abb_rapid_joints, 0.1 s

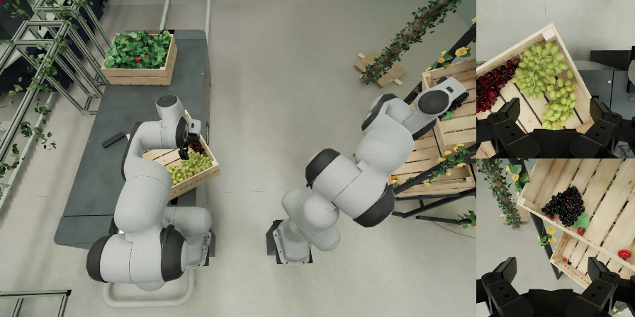R joints -55 -13 4 -128 2 167 -36, 410 -750 508, 51 -62 -60, -83 -54 -15, 85. L joints 0 -40 0 -154 -1 113 46, 333 243 307, 0 -1 -100, -100 2 0, 85. Camera -183 26 1204, 46 -1 -89, -2 -100 0
T_ROB_R: MoveAbsJ [-54.8,-13.3,4.2,-127.5,2.4,167.3,-36.0], vmax, fine, tool0;
T_ROB_R: g_MoveTo 85.0;
T_ROB_L: MoveAbsJ [-0.4,-39.9,-0.2,-153.6,-1.2,113.5,46.1], vmax, fine, tool0;
T_ROB_L: g_MoveTo 84.9;

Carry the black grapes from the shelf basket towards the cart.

T_ROB_R: MoveAbsJ [-52.0,-7.2,1.4,-122.8,9.0,170.2,-40.1], vmax, fine, tool0;
